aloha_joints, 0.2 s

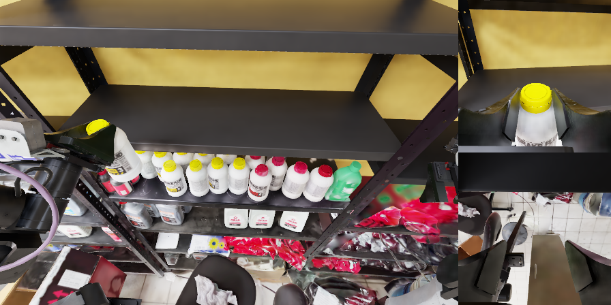R joints -36 98 124 -93 -16 -33, 275 -563 195, 46 1 -89, 1 -100 -1, 87. L joints -43 51 73 4 -32 13, 259 290 428, 92 -13 38, -15 -99 2, 46. Camera -49 9 703, 68 3 -74, 5 -100 0
[-0.746, 0.891, 1.276, 0.076, -0.560, 0.228, 0.53, -0.629, 1.715, 2.157, -1.624, -0.286, -0.579, 1.00]

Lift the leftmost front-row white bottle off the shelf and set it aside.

[-0.758, 1.084, 1.619, -0.183, -0.462, 0.198, 0.02, -0.629, 1.715, 2.157, -1.624, -0.286, -0.579, 1.00]
